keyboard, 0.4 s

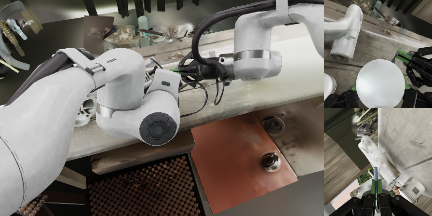R 41 646 475, -92 35 18, 18 77 -61, 6. L -1 616 385, 2 71 71, 84 -39 37, 70. Camera 759, 0 89 45, 100 0 0

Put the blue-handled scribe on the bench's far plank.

R> d2 f11 w2 x6 L> d1 f2 s1 x40
